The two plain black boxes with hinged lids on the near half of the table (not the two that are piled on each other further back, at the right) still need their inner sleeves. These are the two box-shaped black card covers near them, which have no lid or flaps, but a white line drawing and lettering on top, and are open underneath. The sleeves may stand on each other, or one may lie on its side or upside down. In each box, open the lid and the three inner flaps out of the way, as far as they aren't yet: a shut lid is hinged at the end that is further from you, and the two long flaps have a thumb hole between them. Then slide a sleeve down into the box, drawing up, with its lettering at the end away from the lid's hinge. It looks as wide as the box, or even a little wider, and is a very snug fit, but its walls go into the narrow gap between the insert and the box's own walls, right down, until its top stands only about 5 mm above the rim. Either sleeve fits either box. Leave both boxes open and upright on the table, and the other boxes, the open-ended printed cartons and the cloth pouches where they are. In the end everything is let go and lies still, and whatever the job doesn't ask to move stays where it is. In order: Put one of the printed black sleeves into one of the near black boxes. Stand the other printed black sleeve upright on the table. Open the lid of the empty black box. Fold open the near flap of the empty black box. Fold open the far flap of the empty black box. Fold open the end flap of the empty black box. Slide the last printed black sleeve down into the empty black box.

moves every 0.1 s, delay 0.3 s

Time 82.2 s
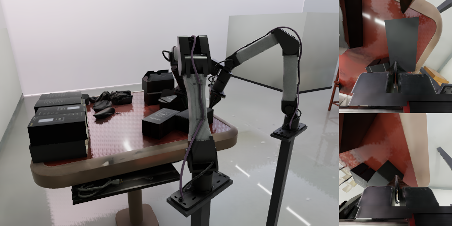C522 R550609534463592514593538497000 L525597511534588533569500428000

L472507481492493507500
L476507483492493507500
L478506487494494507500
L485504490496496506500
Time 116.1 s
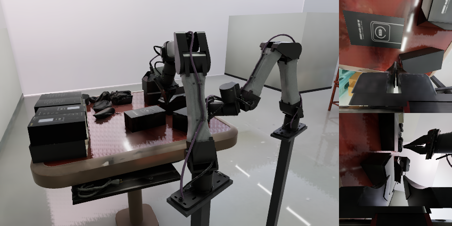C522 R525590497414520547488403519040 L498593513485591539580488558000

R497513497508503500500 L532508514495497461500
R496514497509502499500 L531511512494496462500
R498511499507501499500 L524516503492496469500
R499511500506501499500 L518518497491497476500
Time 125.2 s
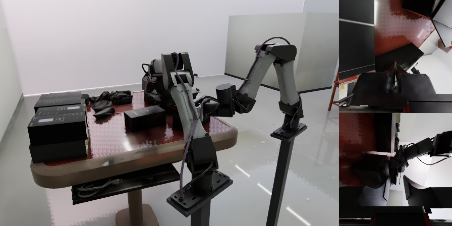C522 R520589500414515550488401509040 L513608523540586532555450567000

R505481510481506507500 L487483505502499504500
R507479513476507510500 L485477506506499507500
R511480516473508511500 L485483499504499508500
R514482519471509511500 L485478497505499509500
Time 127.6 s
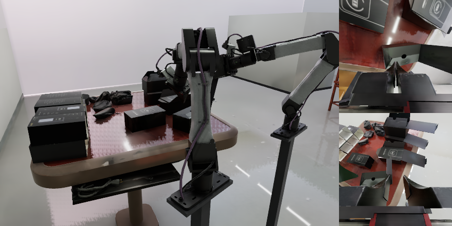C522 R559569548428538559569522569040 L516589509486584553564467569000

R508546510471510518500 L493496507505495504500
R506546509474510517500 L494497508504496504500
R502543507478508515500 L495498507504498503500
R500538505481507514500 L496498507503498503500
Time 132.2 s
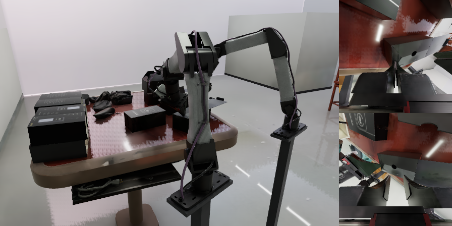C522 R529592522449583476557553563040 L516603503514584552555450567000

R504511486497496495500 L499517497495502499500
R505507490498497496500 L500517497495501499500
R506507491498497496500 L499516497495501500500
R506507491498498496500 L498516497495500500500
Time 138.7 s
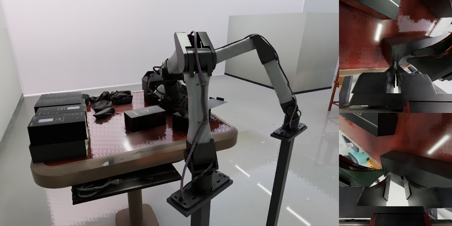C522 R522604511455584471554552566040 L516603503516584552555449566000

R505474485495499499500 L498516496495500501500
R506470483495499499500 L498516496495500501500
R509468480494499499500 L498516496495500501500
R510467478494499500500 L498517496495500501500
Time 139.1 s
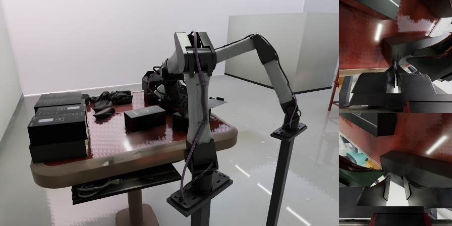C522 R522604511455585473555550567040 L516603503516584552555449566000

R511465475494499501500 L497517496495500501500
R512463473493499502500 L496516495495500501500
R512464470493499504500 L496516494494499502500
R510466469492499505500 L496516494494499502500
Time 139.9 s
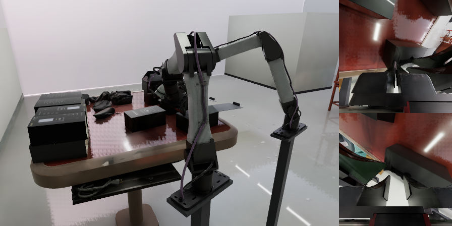C522 R529599505458587475557546568041 L517603504519583553555446564000

R506485476491498502500 L494516493494498503500
R505485478491498502500 L494516492493498503500
R506487476491498502500 L493515493494498503500
R507488476491497501500 L493516492494498503500
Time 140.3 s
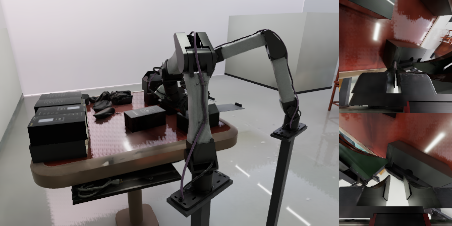C522 R530598504457587476557547567041 L517603504519583553555446564000

R506488477491497500500 L494516492494498503500
R506488477491497500500 L494516493494498503500
R506488477491497499500 L494516492494498503500
R506489477491497499500 L494516492494498503500
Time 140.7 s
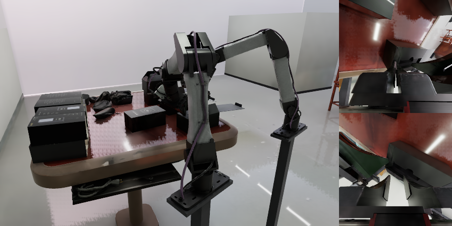C522 R530598504455586476556548567041 L517603504519583553555446564000

R506489477490497499500 L494516493494498503500
R506489478490497499500 L494516492494498503500
R506490479491497499500 L494516492494498503500
R506490480491497500500 L494516493494498503500
R505491481491496500500 L494516492493498503500
R504491483492496500500 L493516492493498503500
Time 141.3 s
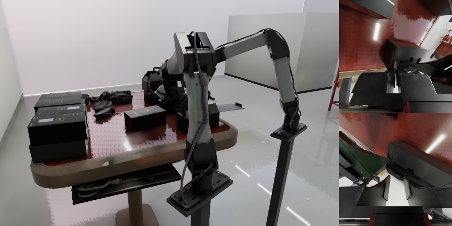C522 R530598503455586476557548566041 L517603504519583553555446564000

R503491485492496500500 L493516492493498504500
R503492486492497500500 L493516492493498504500
R503492486493497501500 L493516492493498504500
R502492487493497501500 L493516492493498504500
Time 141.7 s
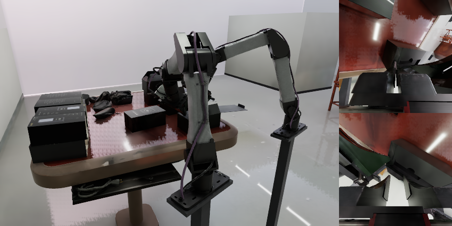C522 R531597502455586475557549566041 L517603504519582553555446564000

R502493489494497501500 L492516492493498504500
R500493492496498501500 L492516492493497504500
R499494496498498502500 L492516492493497504500
R492498514505502504500 L492516492493497504500
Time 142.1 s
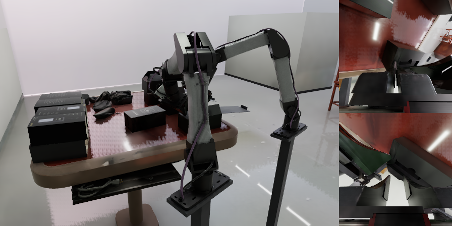C522 R532597499457585471557551564041 L518603504520582553555446564000

R486500527509505506500 L492515492493497504500
R485501530510506506500 L492515492493497504500
R486501526510505506500 L492515492493497504500
R487501519510503506500 L492516492493497504500
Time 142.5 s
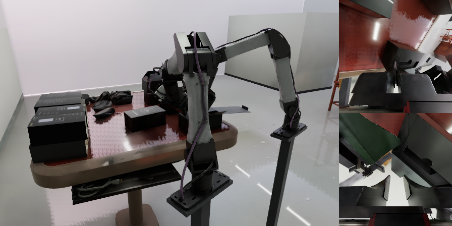C522 R536595490463583459556555562041 L518603504520582553555446564000

R489500514509502505500 L492516492493497504500
R492500510507501504500 L492515492493497504500
R496499506505500502500 L492515492493497504500
R498499503 L492515492493497504500
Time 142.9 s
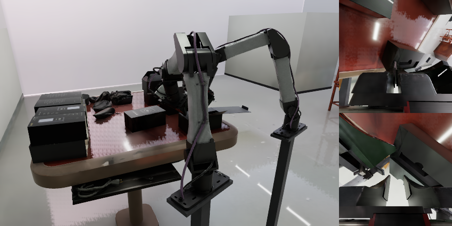C522 R534596495459584464556554562041 L518603504520582553555446564000

R499498501 L492516492493497504500
R499497500 L492516492493497504500
R499497499 L492515492493497504500
R499497499 L492515492493497504500
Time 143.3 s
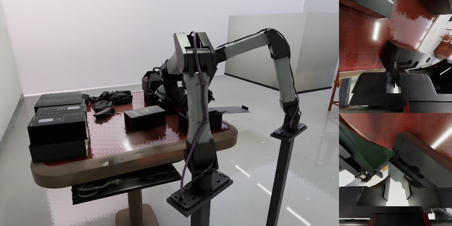C522 R533596497458585468556552564041 L518603504520582553555446564000

R500498499 L492516492493497504500
R500498498 L492516492493497504500
R501499498 L492515492493497504500
R501499498 L492515492493497504500
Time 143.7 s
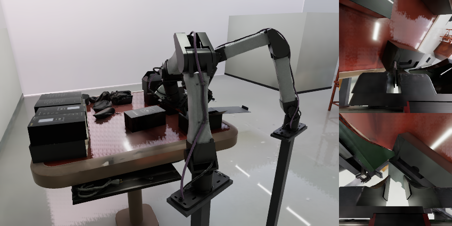C522 R532596497457584468555552565041 L518603504520582553555446564000

R502500498 L492515492493497504500
R502500498 L492515492493497504500
R500498506500504502491 L497501495497499502500
R499495513501507505491 L502487498500501500500
R499495515502508505495 L503482498501501499500
R499502513502513507500 L507486496499508500500
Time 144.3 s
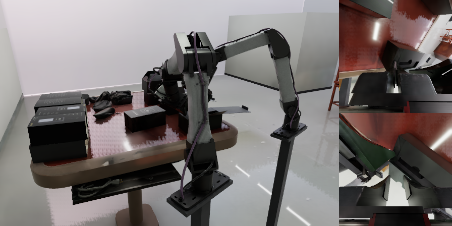C522 R532595497456584468555553565038 L518603504520582553555446564000

R499511509502517507500 L511488495498516500500
R500516507502521507500 L514488494499522501500
R496513508502524510500 L518488493500526501500
R493510509502526512500 L520491492501528501500
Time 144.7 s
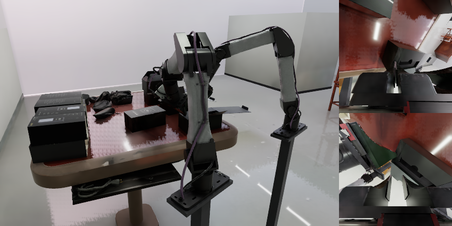C522 R532592500448581474555556562032 L517603504521584551558448562000

R493508509502527513500 L521493492501529501500
R492508511502527514500 L519496493502523500500
R492508512502528514500 L516500494501517499500
R494510511501526512500 L514503492499511498500
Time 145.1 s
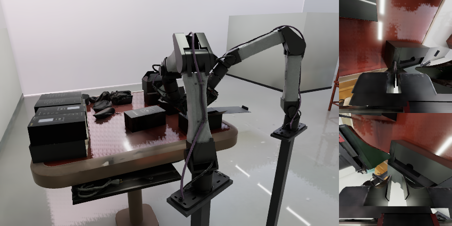C522 R535595501438577487562559551032 L519603504526584547573451547000

R495510509500524510500 L513505491498507497500
R496509508500521509500 L512508489496505497500
R496507508500516507500 L513508488495504497500
R496504507500511505500 L512511487494504497500
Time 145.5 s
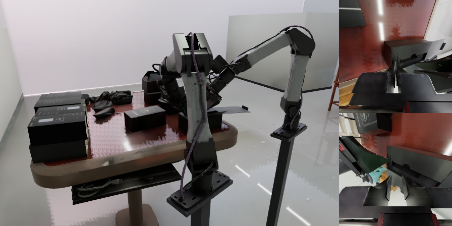C522 R535598502430571502566564539032 L520603504529584546579452538000

R496503507500508504500 L512513486493504497500
R497504505500506503500 L512514485493504497500
R498505504500505502500 L511515484492504497500
R499506503500504502500 L511518483491503497500
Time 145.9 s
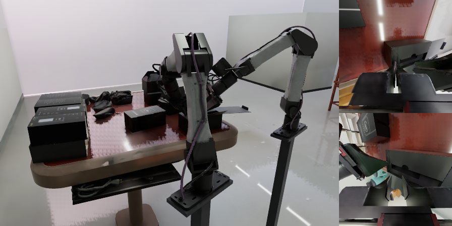C522 R534598503428569509567566533032 L520603504529584546579452537000

R500506502500503501500 L511518483491503497500
R500505501 L511517483491503497500
R499502500 L511518483491503497500
L511517483491503497500
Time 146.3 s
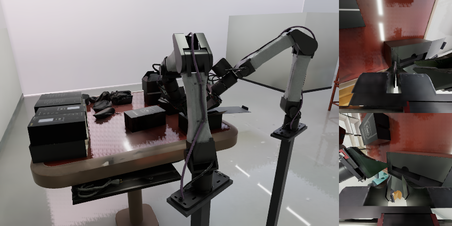C522 R534599504427567511567567531032 L520603504529584546580452537000

R500503500 L511518483491503497500
R501503500 L511517483491503497500
R501504500 L511517483491503497500
R501504500 L511518483491503497500
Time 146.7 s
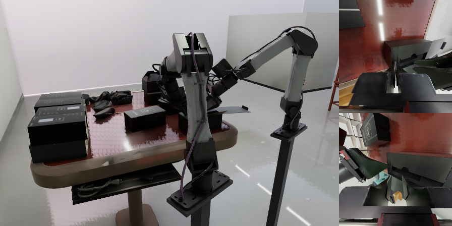C522 R533598504426566512567568530032 L520603504529584546580452537000

R501503500 L511518483491503497500
R501503500 L511517483491503497500
R501503500 L511517483491503497500
R501503500 L511517483491503497500
R501503500 L511518483491503497500
R500500500500500500500 L500500500500500500500
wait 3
L501492500
L501483500501500500500
L506482497500502498500
L511481495499503496500
R498506500 L514484493498504495500
R497513500 L517487493497505494500
R495515500500501499500 L516490496499505494500
R494514499 L515493498500505494500
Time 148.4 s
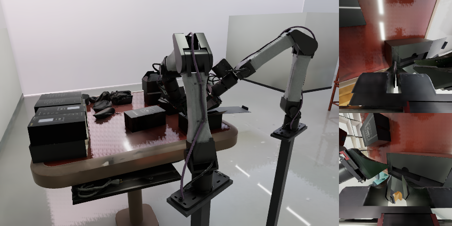C522 R533599504426566512567568530032 L520603503529585544580453538000

R492509499 L514496498500504494500
R491506499 L514500496499504494500
R491506500 L513503495498503495500
R491506500 L512505495498503495500
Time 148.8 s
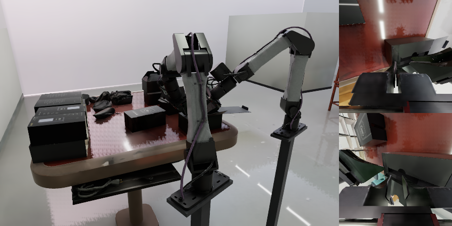C522 R533604504428568512568567530032 L520603503529585544580453537000

R490502501500501502500 L512506494497503495500
R490498501500501503500 L512508493497503495500
R489494501500501503500 L512509492496503495500
R489494501500501503500 L512509492496503495500
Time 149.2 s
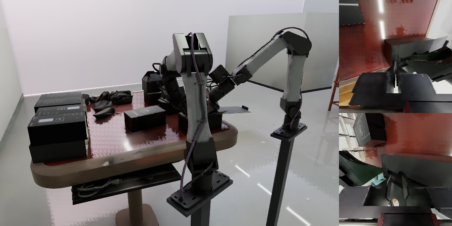C522 R531606504428568512568567530032 L520603503529585544580453537000

R489495502 L512511491495503496500
R489497503 L511513490495503496500
R489497503 L511513490495503496500
R489496502 L511513490495503496500
R489497502 L511513490495503496500
R489497502 L511513490495503496500
R489496502 L511513490495503496500
R495494501 L511513490495503496500
R498493501 L511513490495503496500
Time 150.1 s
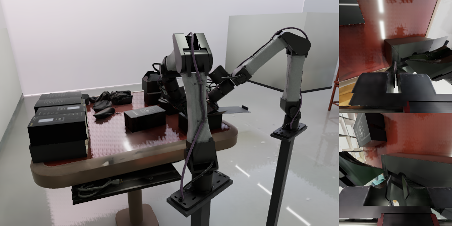C522 R529606504427567512567568529032 L520603503529585544580453537000

R499494501 L511513490495503496500
R500495501 L511513490495503496500
R501497500 L511513490495503496500
R501497500 L511513490495503496500
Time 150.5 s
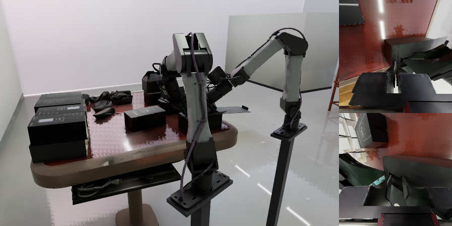C522 R528606504426566513567569529032 L520603503529585544580453537000

R501498500 L512513490495503496500
R501498500 L511513490495503496500
R502498500 L511513490495503496500
R502498500 L511513490495503496500
R501498500 L511513490495502496500
R501498499 L511513490495503496500
R500497499 L511513490495503496500
R500497500 L511513490495502496500
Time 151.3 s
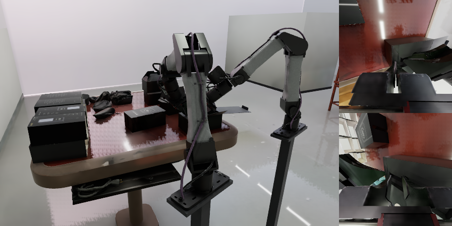C522 R528606504426567513567568529032 L520603503529585544580453537000

R500497500 L511513490495502496500
L511513490495502496500
L511513490495503496500
L511513490495503496500
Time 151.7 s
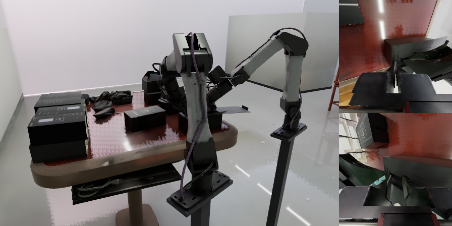C522 R528605504426566513567569529032 L520603503529585544580453537000

L511513490495502496500
R499501501499500498500 L511513490495502496500
R497502501 L511513490495503496500
R496501500 L511513490495503496500
R496502499 L511513490495502496500
R496496499 L511513490495502496500
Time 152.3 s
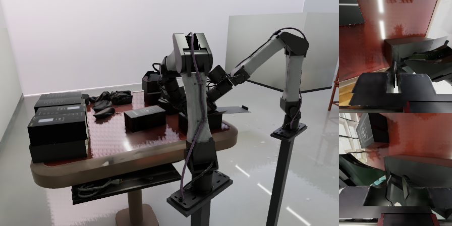C522 R528605504426567513567568529032 L520603503529585544580453537000

R495490500500499501500 L511513490495502496500
R495487501 L511513490495502496500
R495485502 L511513490495502496500
R494482505500500503500 L511513490495503496500
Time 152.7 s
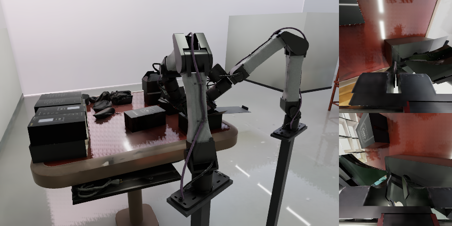C522 R528604504428568513568567529032 L520603503529585544580453537000

R493481507502502504500 L511513490495502496500
R492482508503502504500 L511513490495502496500
R490484509504503505500 L511513490495502496500
R489487509505504505500 L511513490495503496500
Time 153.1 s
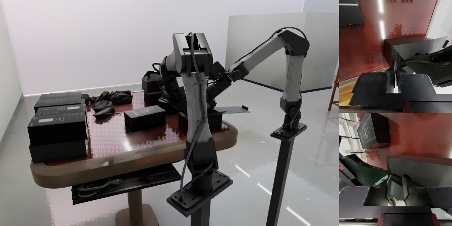C522 R528601505428568513569567529032 L520603503529585544580453537000

R488488510506505505500 L511513490495503496500
R487489509506505505500 L511513490495502496500
R489491508504504505500 L511513490494502496500
R491494504503502504500 L511513490494502496500
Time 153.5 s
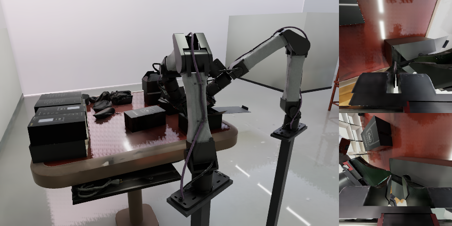C522 R527598507428567518569567529032 L520603503529585544580453537000

R492497501501501504500 L511513490495502496500
R492497500501500504500 L511513490494502496500
R492497500501500503500 L511513490494502496500
R492497500501500503500 L511513490494502496500
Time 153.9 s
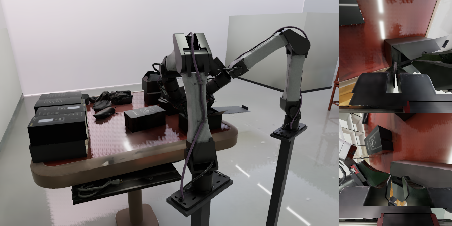C522 R526597509428565522569567528032 L520603503529585544580453537000

R493497499501500503500 L511513490495502496500
R494499499 L511513490494502496500
R496500499 L511513490494502496500
R498503500 L511513490494502496500
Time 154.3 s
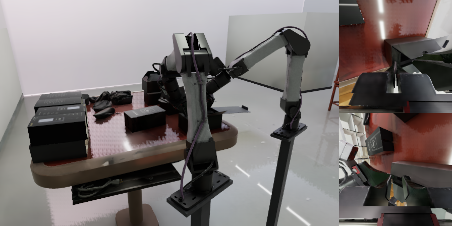C522 R525596509426564523568568529032 L520603503529585544580453537000

R500505500 L511513490495502496500
R501506500 L511513490494502496500
R502506500 L511513490494502496500
R502505500 L511513490494502496500
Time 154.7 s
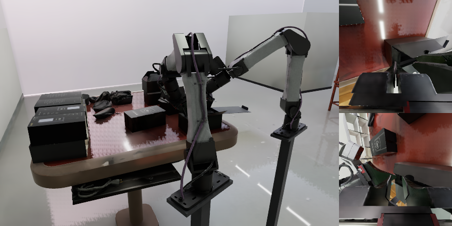C522 R523594509424561523565570529032 L520603503529585544580453537000

R502503500 L511513490494502496500
R502503500 L511513490495502496500
R502503500 L511513490495502496500
R502503500 L511513490494502496500
